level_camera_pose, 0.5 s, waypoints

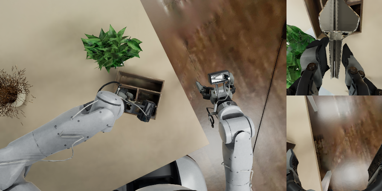R 261 1181 145, -18 61 77, 98 2 22, 121. L -71 1121 59, 16 97 18, -36 23 -90, 20. Camera 1375, 0 100 7, 100 0 0
R565795286482561577598502522121 L482780265516597518464523410020

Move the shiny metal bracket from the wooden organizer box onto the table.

L461794236549586515508513401000
